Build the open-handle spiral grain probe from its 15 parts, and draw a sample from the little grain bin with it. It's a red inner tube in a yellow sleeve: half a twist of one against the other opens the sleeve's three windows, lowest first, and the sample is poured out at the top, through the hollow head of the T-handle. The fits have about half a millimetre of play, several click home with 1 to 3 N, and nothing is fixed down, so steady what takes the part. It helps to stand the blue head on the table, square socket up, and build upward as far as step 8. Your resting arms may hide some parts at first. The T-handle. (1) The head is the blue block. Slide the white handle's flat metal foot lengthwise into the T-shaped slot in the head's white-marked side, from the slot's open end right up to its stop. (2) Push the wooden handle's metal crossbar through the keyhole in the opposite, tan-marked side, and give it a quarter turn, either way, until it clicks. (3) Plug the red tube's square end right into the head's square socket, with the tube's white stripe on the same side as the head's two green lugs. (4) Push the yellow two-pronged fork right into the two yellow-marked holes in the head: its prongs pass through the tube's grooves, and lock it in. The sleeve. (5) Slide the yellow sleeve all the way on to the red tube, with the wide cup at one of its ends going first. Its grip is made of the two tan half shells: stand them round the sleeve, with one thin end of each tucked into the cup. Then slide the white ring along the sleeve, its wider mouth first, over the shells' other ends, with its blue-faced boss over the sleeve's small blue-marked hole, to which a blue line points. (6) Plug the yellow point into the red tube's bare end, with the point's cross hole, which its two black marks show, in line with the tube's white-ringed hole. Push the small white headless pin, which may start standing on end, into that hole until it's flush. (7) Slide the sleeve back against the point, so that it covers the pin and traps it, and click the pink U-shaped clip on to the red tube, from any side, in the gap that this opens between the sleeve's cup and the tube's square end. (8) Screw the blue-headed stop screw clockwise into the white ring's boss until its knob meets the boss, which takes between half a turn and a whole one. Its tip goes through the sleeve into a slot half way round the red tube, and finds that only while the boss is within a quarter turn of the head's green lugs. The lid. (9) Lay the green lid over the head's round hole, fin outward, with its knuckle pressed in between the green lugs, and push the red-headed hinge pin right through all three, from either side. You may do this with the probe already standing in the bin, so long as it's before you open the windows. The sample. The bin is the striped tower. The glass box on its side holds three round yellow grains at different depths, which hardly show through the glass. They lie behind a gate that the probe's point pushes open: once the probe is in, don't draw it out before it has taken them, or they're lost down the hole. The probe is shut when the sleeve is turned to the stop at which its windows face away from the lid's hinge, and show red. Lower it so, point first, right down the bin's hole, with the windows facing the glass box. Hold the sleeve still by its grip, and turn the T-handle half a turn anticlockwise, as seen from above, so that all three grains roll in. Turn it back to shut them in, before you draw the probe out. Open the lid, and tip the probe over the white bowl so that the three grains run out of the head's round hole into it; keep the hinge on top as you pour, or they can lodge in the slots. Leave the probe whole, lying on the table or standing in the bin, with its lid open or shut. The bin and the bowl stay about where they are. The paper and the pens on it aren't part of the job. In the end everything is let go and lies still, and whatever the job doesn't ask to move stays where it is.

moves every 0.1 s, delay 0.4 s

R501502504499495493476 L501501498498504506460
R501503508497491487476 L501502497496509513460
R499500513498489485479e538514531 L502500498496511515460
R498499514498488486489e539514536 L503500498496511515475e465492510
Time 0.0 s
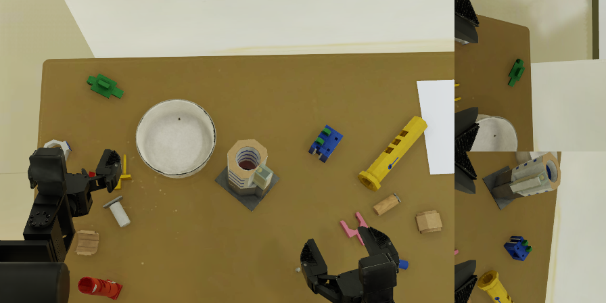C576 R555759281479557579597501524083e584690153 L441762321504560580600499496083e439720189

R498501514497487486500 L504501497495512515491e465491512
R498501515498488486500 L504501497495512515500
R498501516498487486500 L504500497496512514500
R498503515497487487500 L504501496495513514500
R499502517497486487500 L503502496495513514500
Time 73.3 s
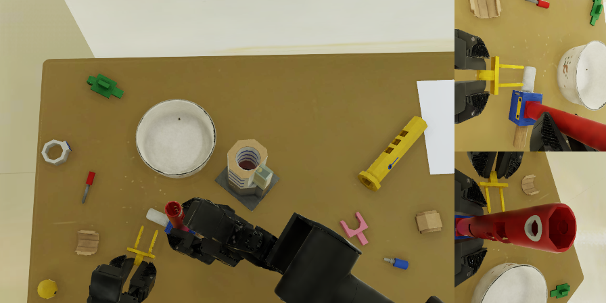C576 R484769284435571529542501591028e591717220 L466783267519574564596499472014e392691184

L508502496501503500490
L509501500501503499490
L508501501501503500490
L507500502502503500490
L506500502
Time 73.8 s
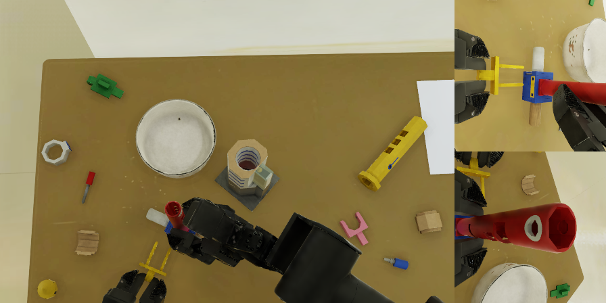C576 R484769284435571529542501591028e591717220 L471785259525572564593500464014e393691182

L504500505
L503499508
L502498508
L501499505
L500499504
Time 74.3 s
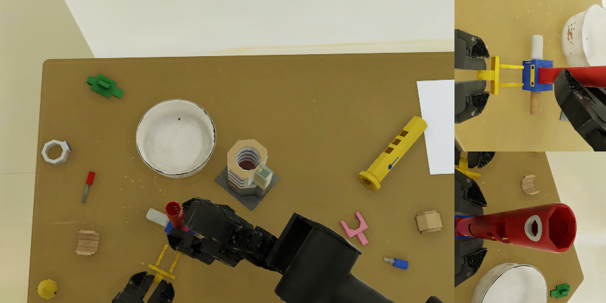C576 R484769284435571529542501591028e591717220 L475786259529571564591500459014e394693181

L500499503
L500499502
L499499502
L499499502
L499499502
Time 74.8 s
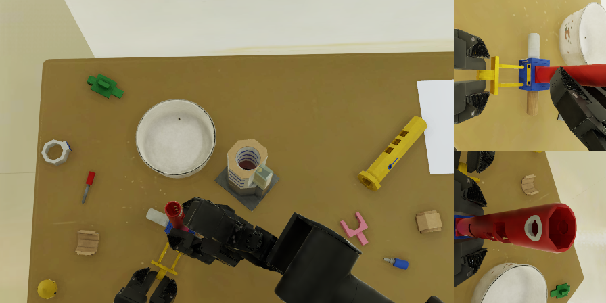C576 R484769284435571529542501591028e591717220 L476786261529571564591500459014e395694182

L499499502
L499499502
L499499502
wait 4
L501500501
L502500503
L503500504
L502500503499499500490
L501500502
L501499502
hold
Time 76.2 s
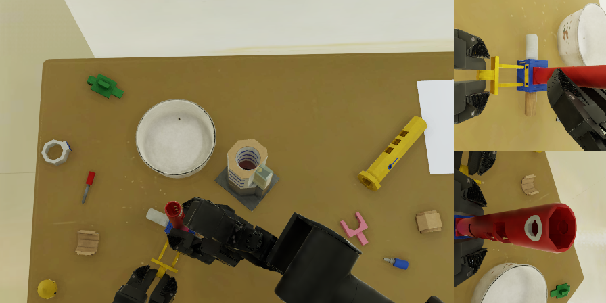C576 R484769284435571529542501591028e591717220 L476786262529571565591500459014e395694182

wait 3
L500500501
L500500502
L501500503
L502500503
L502500505
L502500506
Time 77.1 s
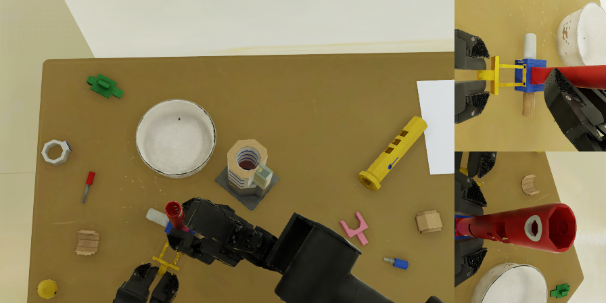C576 R484769284435571529542501591028e591717220 L477786263528571564592499460014e396695183

L502500505
L502500505
L502500507
L502500506
L502500506
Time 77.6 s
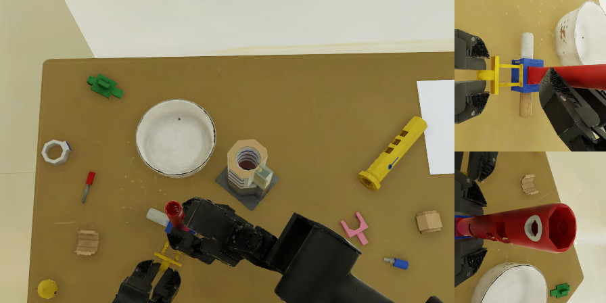C576 R484769284436571529542500591028e591717220 L478786265528572564592500460014e397697184

L503500507
L502499506
L502500506
L503500507
L503500507
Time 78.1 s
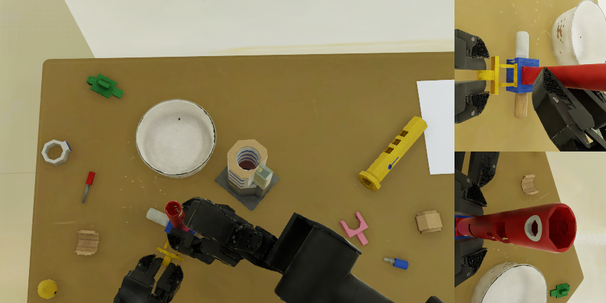C576 R484769284435571529542500591028e591717220 L479786267528571564592500460014e398698185

L502500506
L502500507
L502500506
L502500506
L503500507
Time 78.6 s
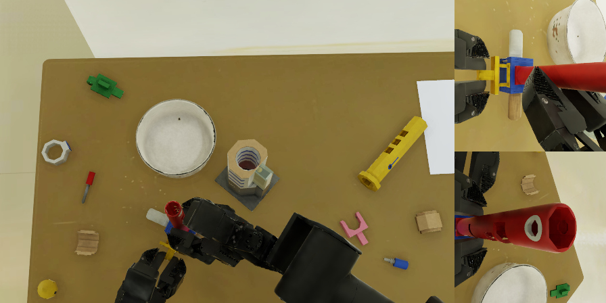C576 R484769284435571529542501591028e591717220 L480786270528571564592500460014e400700186

L502500506
L502499506
L502499506
L502499506
L502499506
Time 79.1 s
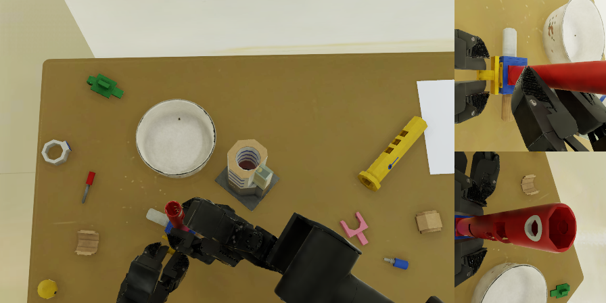C576 R484769284435571529542501591028e591717220 L482786273528571564592500460014e401702187

L501499504
L501499503
L500499502
L500499502
L500499502
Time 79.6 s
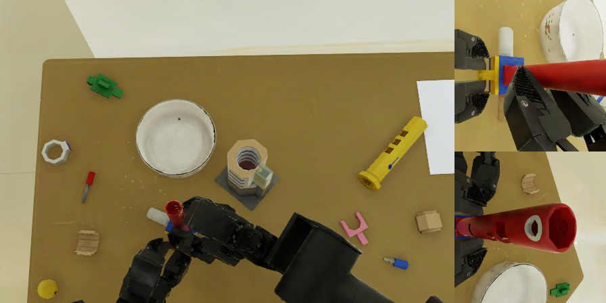C576 R484769285436571530542500591028e591717220 L482786275528572564592500460014e402703189

L500499502
L500499502
L500499502
L500499502
L500500500
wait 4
R499500499
R500500500
R500500500500500500514 L500500500500500500514
R500500500500500500513 L500500500500500500513
R500500501500500500511 L500500500500500500511
R502499505502501499505 L500501499500500500505
R503499506
R503499506
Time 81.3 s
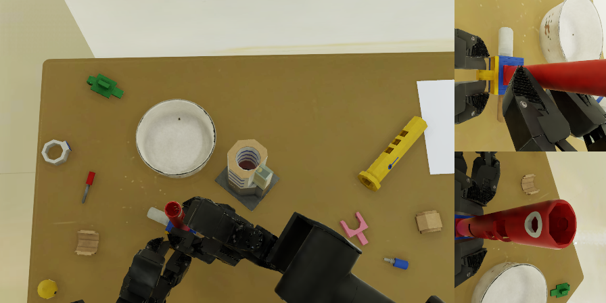C576 R484769284435571529541501591032e591717220 L483786275528571564592499460018e402703189

R503499507 L500501498
R503499507 L500501498
R503499507 L500501498
R503499507 L500501498
R513488502 L496492490499501501500
R522478496 L492482483499502501500
R527475497501498497512 L488483485498505501517
R528476501502496495512 L486489490498508502517
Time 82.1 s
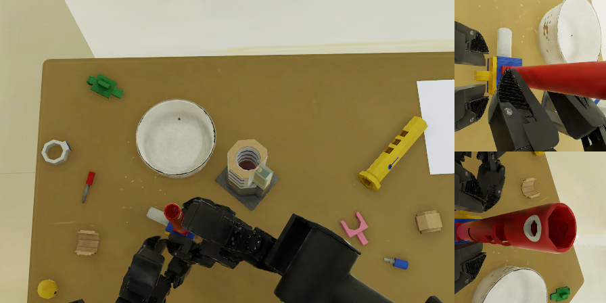C576 R484769283435571528541501591039e592717220 L483786275528571564592499460026e401702189

R524477506504497496509 L487492495499507503513
R526480508504496495500 L488494499498508503505
R530482509504494493500 L488495501497510502500
R533480514505493492500 L485494504498511503500
R520486509503496496500 L490496503499507502500
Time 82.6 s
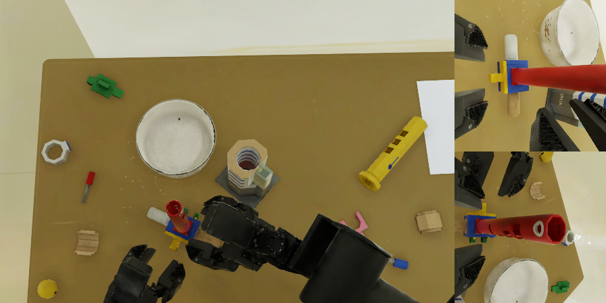C576 R494759281438573527538498593049e599713222 L478779270532573560588500453040e394694189

R521489512504496495500 L491496504499507502500
R529490511503493493500 L491497502498509502500
R535488517505493492500 L488495505499510503500
R522491512504495495500 L492496504499507502500
R522494512503495495500 L493497505499507502500
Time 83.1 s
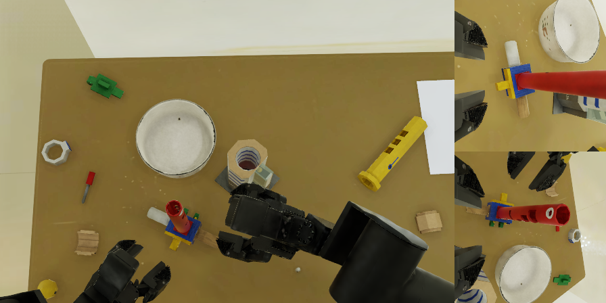C576 R507751283443578524527491596051e609705229 L473777269538577551580501439042e388687194

R529495514503493494500 L493497504499510501500
R536495520504492492500 L490496507499511502500
R524497514503495494500e515473507 L492498505499507502500
R523500514502495495500 L494497506500507501500
R529502516502493494500 L494498504499510501500
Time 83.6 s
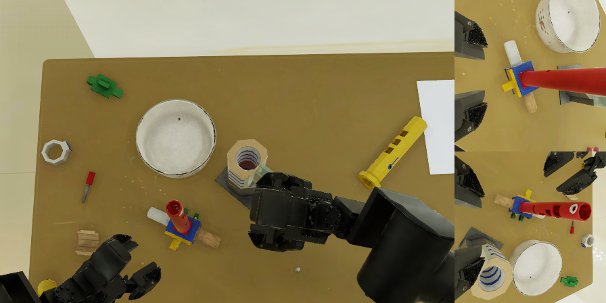C576 R521748287449583520514485598051e619692235 L470776270544579542568501427042e385683198

R537503522503493492500 L492497507499511502500
R524502514502495495500 L494498506500507501500
R524504515502495495500 L495498506500507501500
R529506517502492494500 L497498505499510501500
R535507521502492492500 L496497509499511501500
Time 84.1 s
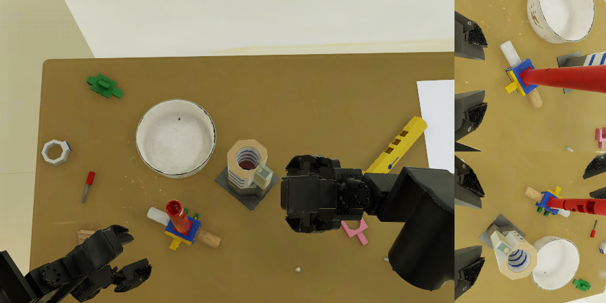C576 R535747294456588517499481598051e628677237 L467774272549581532554500416042e383680201

R524505515501496495500 L497498506500507500500
R523507515501496496500 L499497507500507500500
R528510517501492494500 L500498505499510499500
R534512521501492493500 L500497510500511499500
R524508515501495495500 L499498507500507500500
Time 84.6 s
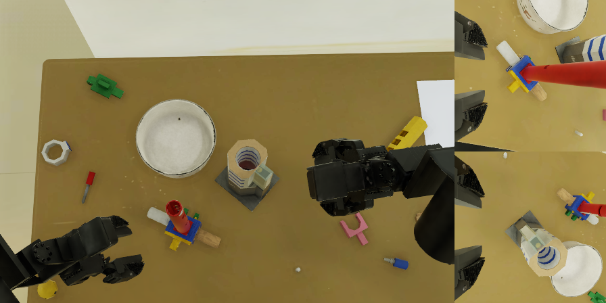C576 R549749300463592513484479597051e632670237 L465773275553582522540499408042e383680205

R524509515501495495500 L501498507501507500500
R527512517501492494500 L502498506500510499500
R531514520501492494500 L503497508500511498500
R521510514500495496500 L501498508500507499500
R522511514500495495500 L502498507500507499500
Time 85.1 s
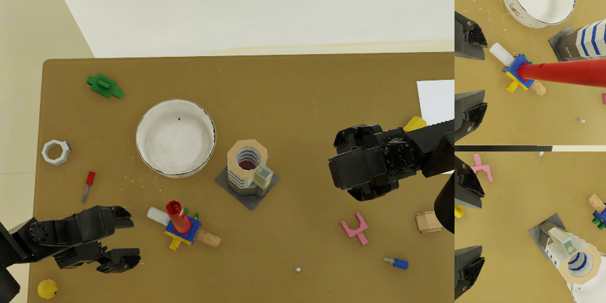C576 R561754307470595510470481593051e632668237 L466772277557581513524498403042e384681209

R525515517500492495500 L505498507500510498500
R530518519500491494500 L505498509501511498500
R522512514501494495500 L503498507501507499500
R520512513500494496500 L504498507500507499500
R524517515499491495500 L507498506500510498500
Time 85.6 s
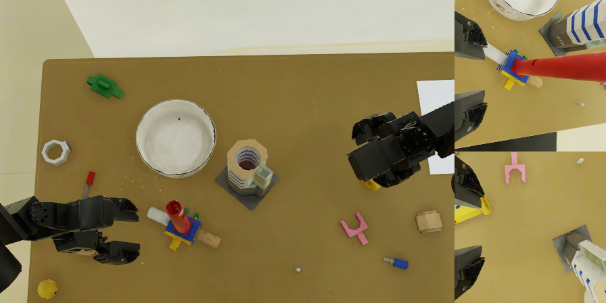C576 R573760313478597506455485588051e630670240 L467771279560580502507497400042e387684213

R529521517499491493500e485516514 L509497509501511497500
R520513512500495496500e490511508 L505499506500506498500
R515511510499496497500 L506499506500506498500
R519513511499493496500 L508499505500509497500
R517514510499493496500 L509498507501509497500
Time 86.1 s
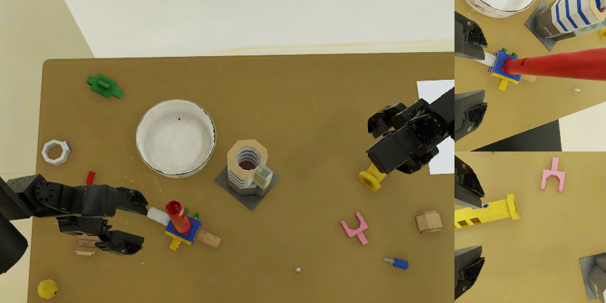C576 R585769320487599501440491580051e626675245 L471770282562578491489497401042e390688219

R516511509499495496500 L506498506500506498500
R509507506500497498500 L504499504500504499500
R508505505500498499500 L506499504500505498500
R509506504500498498500 L507499504500507497500
R507505504500498498500 L508499505501506498500
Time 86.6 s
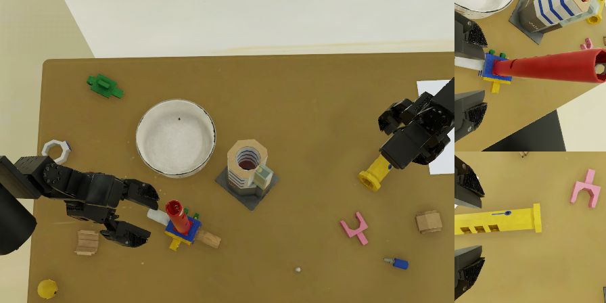C576 R593775324493600498431497572051e620679251 L474769284564575482475498403042e395691225

R506505503500498499500 L506499504501505498500
R505504503500498499500 L505499503500505498500e509507506
R503502502 L505499503500504498500e510507507
L507499504500504498500
L505500503500504499500
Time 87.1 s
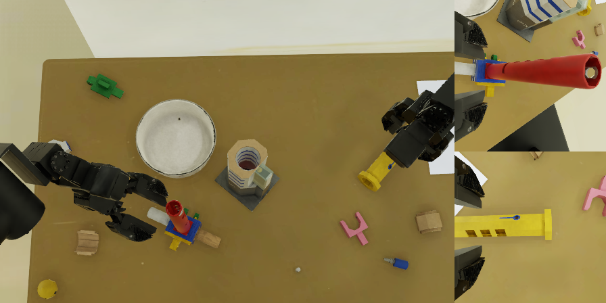C576 R596779326496600497427499569051e616680254 L478768286565572476466499406042e399693230

L503499503
hold
hold
hold
hold
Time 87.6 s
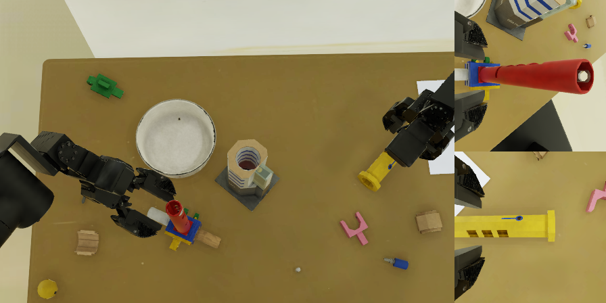C576 R597779326497600497426500568051e615681256 L481768287565570471459500409042e404696233

R500510500 L506507497
R499518499 L511513495
R500516497 L511512494
R501513498 L508510495
R501512499 L508509497
R500511499 L508508496
R501509499 L506506497
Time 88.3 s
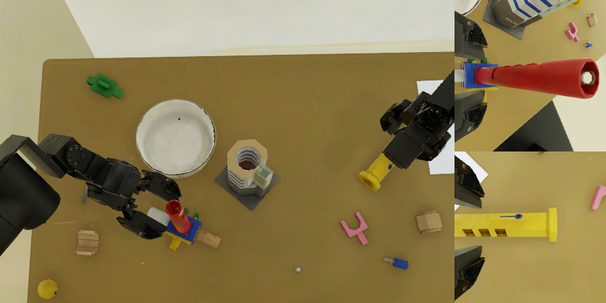C576 R597783327497600497426499567051e613682257 L483771286564571470458500409042e405697234

R501505499 L503504498
R500504499 L503504498
R500506500 L505505498
R500508499 L506506498
R501505499 L504504498
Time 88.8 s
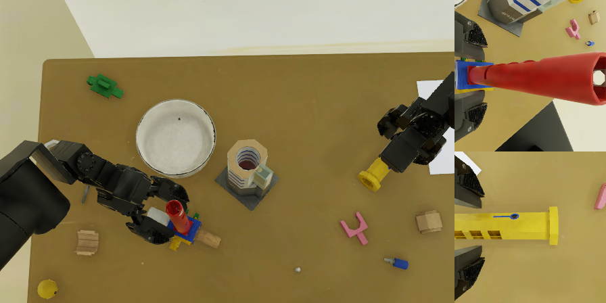C576 R597789326497600497426500568051e611684258 L486774284564570470458500409042e407699233

R501503499 L502502498
R500503500 L502502499
L502502499
hold
R501500500500500500460 L500500500500500499460
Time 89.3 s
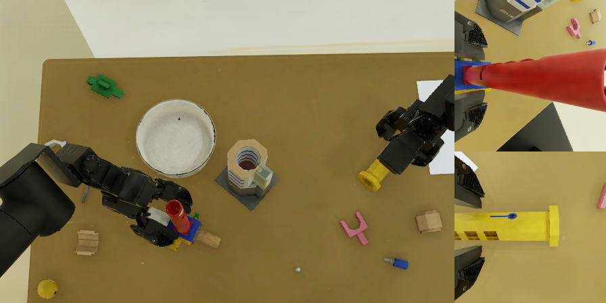C576 R597791326497600497426500568051e609685259 L488776284564570470458500409042e408700233

R501500500500500500460 L500500500500500499460
R500500499499500500460 L501500500500500500468
R500500499499500500466 L501500500500500500473
R500500500500500500466 L501500500500500500473
R500500500500500500466 L500500500500500500473
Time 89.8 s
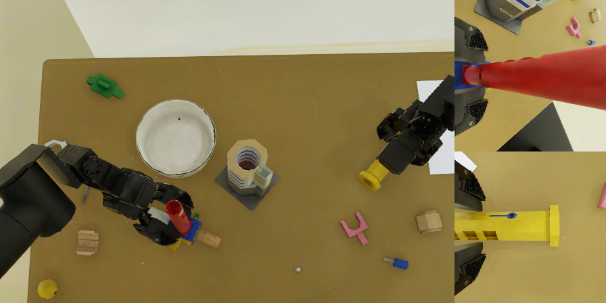C576 R597792326497600497426500568039e609685259 L488777283565570470458500409030e408700233

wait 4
R500485499 L500493500500493501490
R499471499500499501490 L500486501500487503490
R494464500502495504490 L500483500500484503490
R489465498502492506490 L502484500501483502490
R492479498501495504490 L501491498501490501490
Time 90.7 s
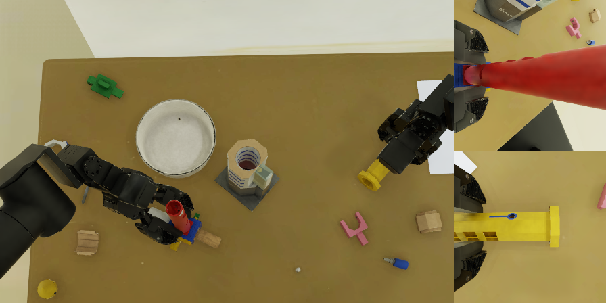C576 R597791326497600496426501567035e609684259 L488776284565571472460500408028e407700233

R490480498502493505490 L501494498500491501490
R483473494503488509490 L501493501500487501490
R488477497503491507490 L501493499500490500490
R487477497503491507490 L501495499500490500490
R481473493503488509490 L500496501501486501490
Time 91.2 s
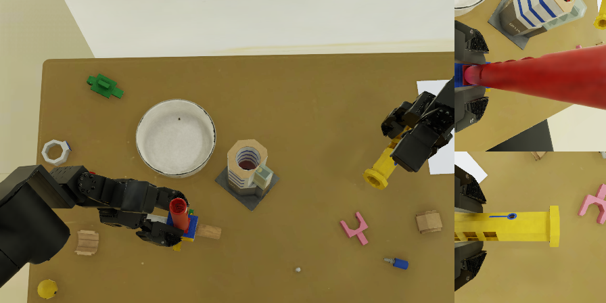C576 R594777324491600497421495561035e617679255 L488771284566574489484500401028e399697224

R486476497503491507490 L501496499501489500490
R484477496504491507490 L501498497500490499490
R480474493504489508490 L500499500500487499490
R484477494504491506490 L500499499500489499490
R482477494504491507490 L501501499500490499490
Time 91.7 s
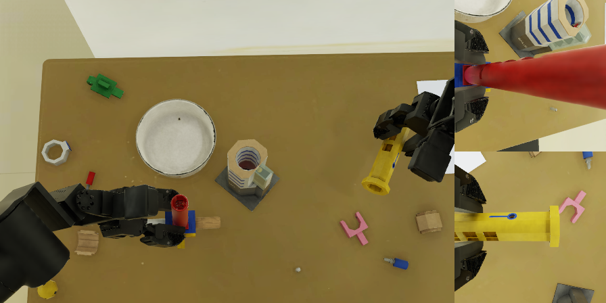C576 R586765321477597499412480544035e621674253 L488769285566575505506501400028e397696218

R479474492505489508490 L501503500501487499490
R483478494505491507490 L502502499500489498490
R482477494505491507490 L503503497500490497490
R479475491506490508490 L501505501501487498490
R481478492505491507490 L502506498500489498490
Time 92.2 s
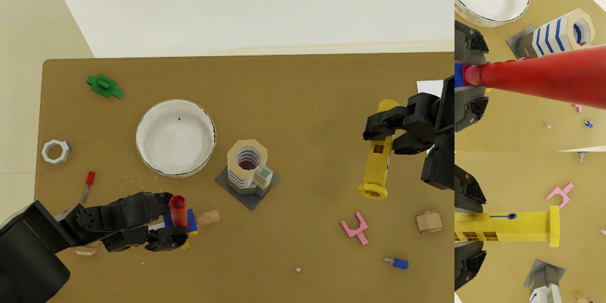C576 R576753318465594501410466526035e624671251 L488770285564575519527502404028e396697211

R481479492505491507490 L503506498500490497490
R477477491507490508490 L501507500501489497490
R480479492506492507490 L502507499501491497490
R479479491506492506490 L501506499500494498490e508507487
R476477489508491507490 L501504500500496499490
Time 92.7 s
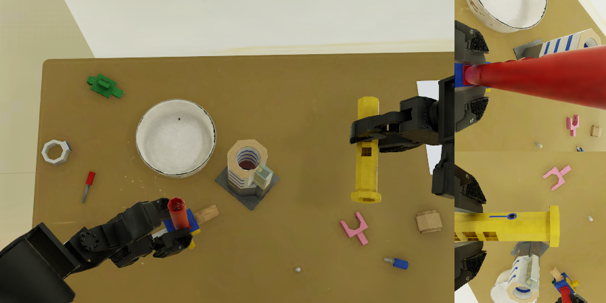C576 R566742315453588502412453507035e626668248 L488773285560573533547501412028e398700204

R479479490507492507490 L500502501501497499490
R479481491507492507490e502503494
R476479490508491508490e502503494
R477480490507492507490
R478481490508492506490
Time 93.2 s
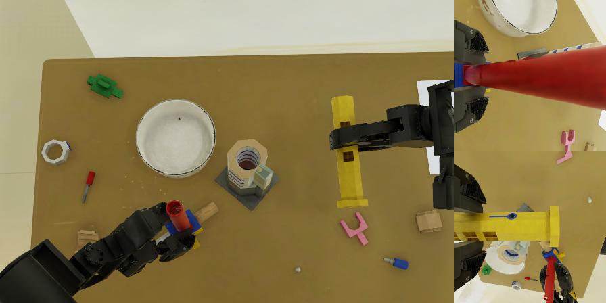C576 R554731310441581505419442488035e628667246 L488776285558570541557500418028e401703198

R475479490510492508490
R478482490508493507490
R478483490508493506490
R474480489510492508490
R479483490508494507490
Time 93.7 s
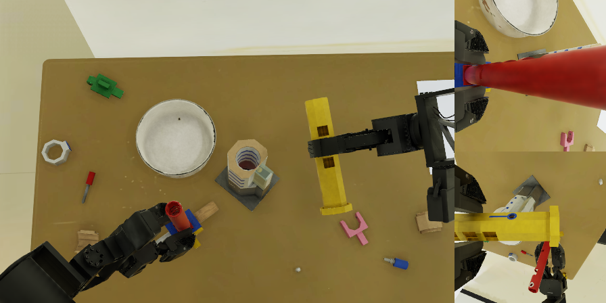C576 R542721306431572506430436468035e630667243 L488776285558570542558501418028e401704197

R479485490509494506490
R474483489511493508490
R478485489508494507490
R479487489509494506490
R473483488512493508490
